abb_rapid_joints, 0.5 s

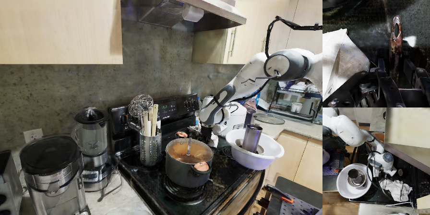R joints -13 38 -6 -110 6 147 -23, 588 -189 13, -1 0 -100, 1 100 0, 32. Camera 206 675 574, 63 -71 -31, -74 -67 3
MoveAbsJ [-12.6,38.1,-5.5,-110.1,6.0,147.5,-22.8], vmax, fine, tool0;
g_MoveTo 32.2;

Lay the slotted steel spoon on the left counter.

MoveAbsJ [-12.9,38.3,-5.3,-110.2,5.9,148.4,-23.7], vmax, fine, tool0;
g_MoveTo 31.6;
